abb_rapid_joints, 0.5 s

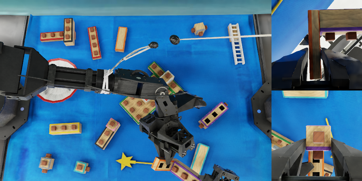R joints 44 13 2 -18 86 -112, -219 -150 155, 35 10 -93, -88 37 -30, 31. L joints -1 35 -18 -48 69 -28, -150 -73 130, -69 -16 -70, -47 -64 61, 17. Camera -174 -5 791, 30 2 -95, 2 -100 -2
T_ROB_R: MoveAbsJ [44.5,12.6,2.2,-18.0,85.9,-111.8], vmax, fine, tool0;
T_ROB_R: g_MoveTo 31.1;
T_ROB_L: MoveAbsJ [-0.6,34.6,-17.9,-48.0,69.0,-28.4], vmax, fine, tool0;
T_ROB_L: g_MoveTo 16.7;

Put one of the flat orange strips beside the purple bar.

T_ROB_R: MoveAbsJ [44.1,12.5,2.2,-17.9,85.8,-112.0], vmax, fine, tool0;
T_ROB_R: g_MoveTo 0.0;
T_ROB_L: MoveAbsJ [-0.4,34.5,-18.1,-48.4,69.4,-28.4], vmax, fine, tool0;
T_ROB_L: g_MoveTo 27.5;
